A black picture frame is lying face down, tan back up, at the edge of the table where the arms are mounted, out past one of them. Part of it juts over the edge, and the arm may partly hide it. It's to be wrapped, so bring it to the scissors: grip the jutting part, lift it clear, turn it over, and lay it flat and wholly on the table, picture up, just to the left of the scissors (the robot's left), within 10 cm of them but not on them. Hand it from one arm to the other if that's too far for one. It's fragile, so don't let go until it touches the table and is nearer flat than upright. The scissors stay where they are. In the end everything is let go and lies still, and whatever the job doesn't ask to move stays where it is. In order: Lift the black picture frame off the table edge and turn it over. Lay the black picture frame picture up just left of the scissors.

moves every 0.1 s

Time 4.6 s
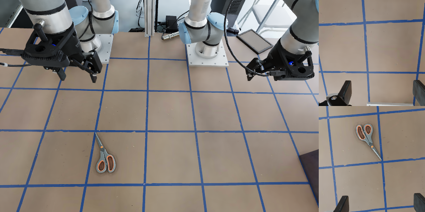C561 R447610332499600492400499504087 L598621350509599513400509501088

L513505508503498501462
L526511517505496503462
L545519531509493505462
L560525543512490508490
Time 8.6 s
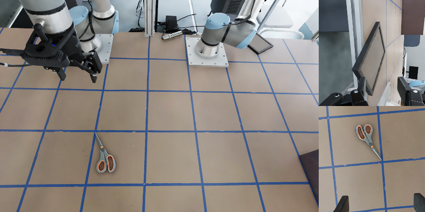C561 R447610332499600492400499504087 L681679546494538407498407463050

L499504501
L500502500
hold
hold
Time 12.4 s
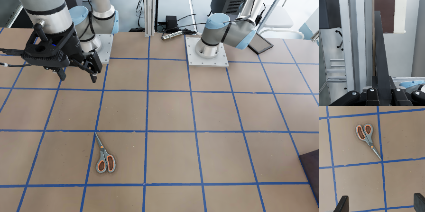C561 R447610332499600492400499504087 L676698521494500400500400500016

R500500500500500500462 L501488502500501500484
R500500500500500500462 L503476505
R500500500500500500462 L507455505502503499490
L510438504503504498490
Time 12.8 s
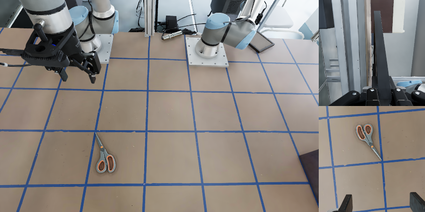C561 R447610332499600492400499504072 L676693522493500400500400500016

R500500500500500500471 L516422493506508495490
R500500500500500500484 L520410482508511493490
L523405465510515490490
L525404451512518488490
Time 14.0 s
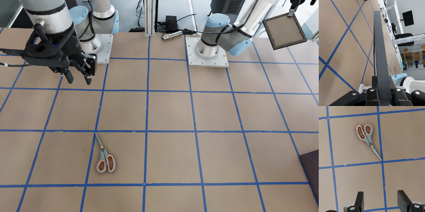C561 R447610332499600492400499504049 L688640477453538420460410482016

L481465389510532475490
L475470388509533474490
L468476388508533473490
L462480389507534473490
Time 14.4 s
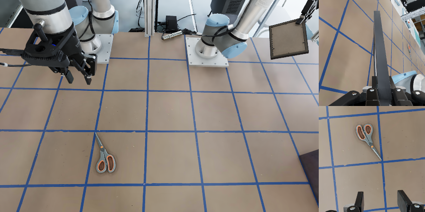C561 R447610332499600492400499504049 L683632450443555439438423489016

L456485391505534472490
L451488393503535472490
R506503503498495500500 L445491396501535471490
R511506506496490501500 L440494398500535471490
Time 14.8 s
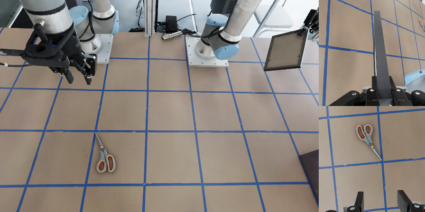C561 R447610332499600492400499503049 L672629424443570458421439507016

R521510512492482501500 L435497401497536471490
R529513517489475501500 L430498404496536471490
R536514521487470501500 L425500408493536472490
R540514524485466501500 L420501411491536472490
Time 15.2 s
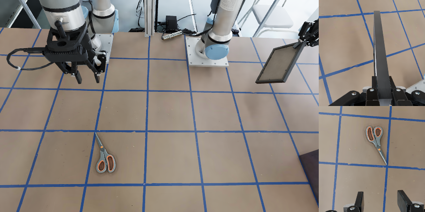C561 R453613335500599484401498485049 L656629400451582472414460533016

R543513527484465501500 L415502416489536473490
R544512529484464502500 L411503420488536474490
R545510531483463502500 L406503426486535476490
R546509532483463502500 L402504431484535477490
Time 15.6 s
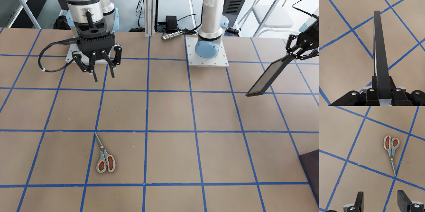C561 R464616342506596472410493457049 L636630381462590477422483560016

R546507533483463502500 L397503438483534479490
R546506534483463502500 L394503443481534481490
R546505535483464502500 L390503451480533483490
R545505535482464503500 L388502457479533484490
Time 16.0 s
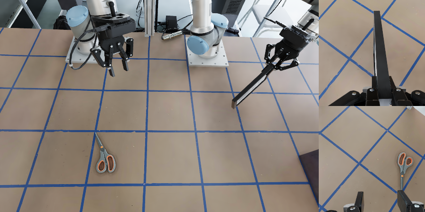C561 R475618349514591462427484433049 L611631366470592473441505581016

R545504536482464503500 L384502466479533486490
R545504537481464503500 L382501472478532488490
R545504538481464503500 L380501482478532490490
R545504539480465503500 L379500489477531492490
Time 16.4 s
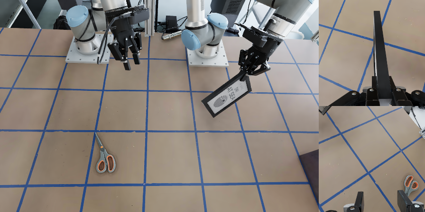C561 R485619358525585454450471418049 L583632358472589465467525591016

R546506539480465503500 L380500499478530494490
R546507538479465503500 L381499507478530496490
R547512534480467503500 L389499514480527498490
R548516530480469503500 L397499520481525499490
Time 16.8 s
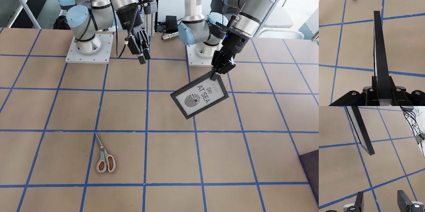C561 R496621367537578449476455414049 L555632359466583457491543590016

R543521519484476502500 L411499522484522500490
R537525509488482502500 L423499523486519501490
R526521504493489501500 L446499518490514501490
R516515501496493501500 L465499513493509501490
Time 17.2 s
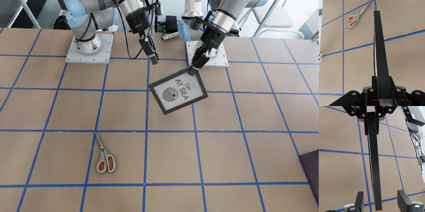C561 R505626370544573448491446417049 L536632364458578453505553585016

R509509501498496500500 L481499507496505500490
R505505500 L491499504
R502502500 L496499502
R501501500 L498499501
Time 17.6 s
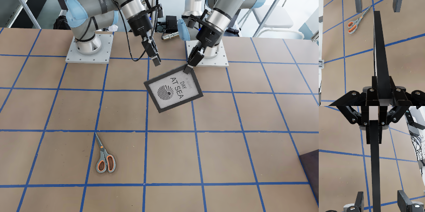C561 R507627370546572448493445417049 L533632365457577453507555583016

hold
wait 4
R503506497
R507512493
R512521488
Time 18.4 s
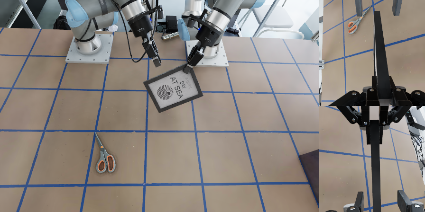C561 R508629369546572448493445417049 L532632365457577453508555583016

R517527484
R519530482
R520531480
R518527482
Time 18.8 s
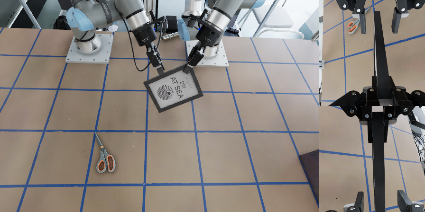C561 R512636365546572448493445417049 L533631365457577453508555583016

R516524484
R512516489
R508510493
R505505496
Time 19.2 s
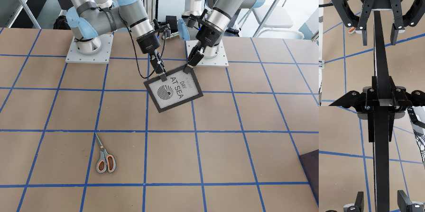C561 R514640362546572448493445417049 L533631365457577453508555583016

R503502498
R502500499
hold
hold
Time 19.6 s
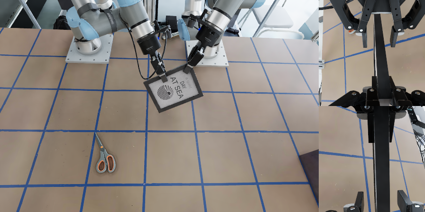C561 R515641361546572448493445417049 L532631365457577453508555583016

hold
R500500501500500500460
R500500500500500500460
R500500500500500500460
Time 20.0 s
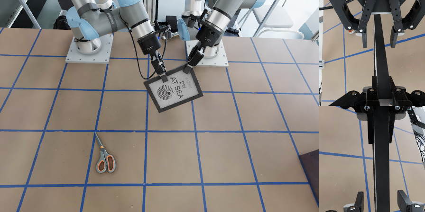C561 R515641361546572448493445417045 L532631365457577453508555583016

hold
R500500500500500500460
R500500500500500500472
R500500500500500500483
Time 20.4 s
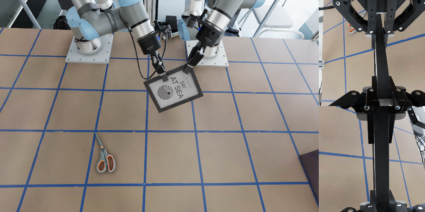C561 R515641361546572448493445417016 L532631365457577453508555583016

R500500500500500500483
R500500500500500500483 L500500500500500500540
L500500500500500500540
R489506495499500501490 L504493504500500500540
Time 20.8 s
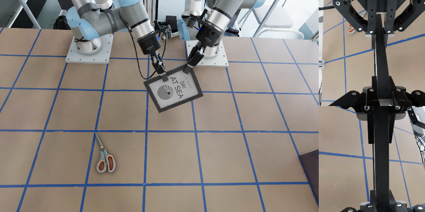C561 R515641361546572448493445417016 L532631365457577453508555583020

R477512490499500502490 L508486508500500500540
R476524468493502507490 L514476515500500500540
R478533447488503512490 L519467520500500500528
R487537424481507517490 L522461524500500500513
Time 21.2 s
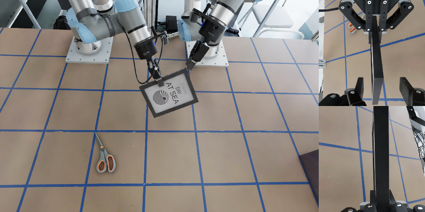C561 R510645355542572444495441420016 L535627368457577453508555583058

R494539406476510520490 L524458526500500500510
R494538396473513521490 L522461524500500500505
R493539392472516521490 L520465522
R486546400474517519490 L514475516
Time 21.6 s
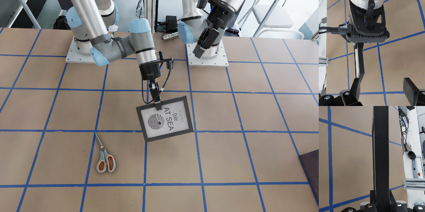C561 R509655331524564427499425434016 L541617374457577453508555583066

R480553410476518517490 L509484510
R478560432481515513490 L505491506
R478565450485512509490 L502495503
R482563470490508506490 L501497501
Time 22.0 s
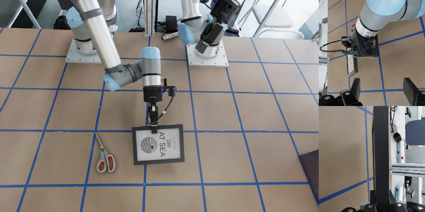C561 R505668313507552415501414448016 L542615376457577453508555583066

R485560483494506504490
R489549491497503502490
R493538496
R496528498
